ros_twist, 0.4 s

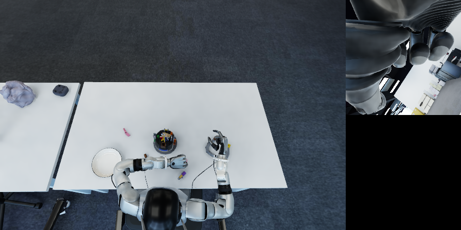R 352 -217 273, 50 84 19, 66 -52 54, 36, tips -39 71 131, -37 119 130, -32 75 77, -47 78 73, -57 81 60. L 240 -79 111, 29 -25 -92, -8 -97 23, 24, tips 14 78 131, 11 116 130, 14 81 76, 29 84 75, 42 84 66. Camera -6 -28 1121, 48 2 -88, 8 -100 2

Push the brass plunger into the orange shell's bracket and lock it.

right_twist: {linear: {x: 0.000, y: 0.000, z: 0.000}, angular: {x: 0.00, y: 0.00, z: 0.00}}
right_gripper: {position: 0.039}
right_thumb: {thumb_x: 0.000, thumb_y: 0.000, thumb_z: 0.000}
right_index: {index_x: 0.000, index_y: 0.000, index_z: 0.000}
right_middle: {middle_x: 0.000, middle_y: 0.000, middle_z: 0.000}
right_ring: {ring_x: 0.000, ring_y: 0.000, ring_z: 0.000}
right_little: {little_x: 0.000, little_y: 0.000, little_z: 0.000}
left_twist: {linear: {x: -0.137, y: 0.013, z: -0.104}, angular: {x: 0.36, y: -0.21, z: -1.05}}
left_gripper: {position: 0.029}
left_thumb: {thumb_x: 0.000, thumb_y: 0.000, thumb_z: 0.000}
left_index: {index_x: 0.000, index_y: 0.000, index_z: 0.000}
left_middle: {middle_x: 0.000, middle_y: 0.000, middle_z: 0.000}
left_ring: {ring_x: 0.000, ring_y: 0.000, ring_z: 0.000}
left_little: {little_x: 0.000, little_y: 0.000, little_z: 0.000}
